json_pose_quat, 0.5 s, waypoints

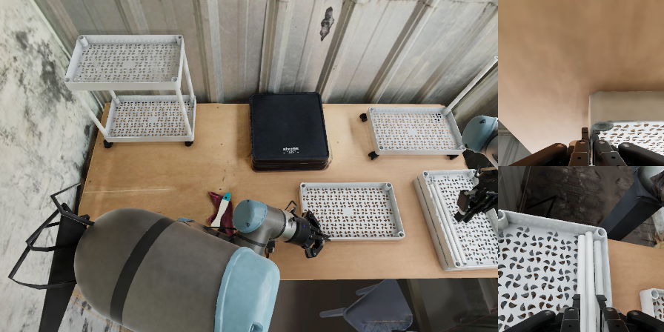R 360 -564 93, -42 26 -87, -1 96 29, 20. L 330 -189 26, -2 -74 -67, 100 -3 0, 4. Camera 117 55 891, 47 -4 -88, -4 -100 2
{"right": {"position": [0.360, -0.564, 0.093], "rotation": [0.212, 0.036, -0.966, -0.142], "gripper": 0.020}, "left": {"position": [0.330, -0.189, 0.026], "rotation": [0.282, 0.658, 0.635, -0.289], "gripper": 0.004}}

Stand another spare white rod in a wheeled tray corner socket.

{"right": {"position": [0.360, -0.566, 0.055], "rotation": [0.212, 0.035, -0.967, -0.140]}, "left": {"rotation": [0.283, 0.659, 0.635, -0.289], "gripper": 0.000}}
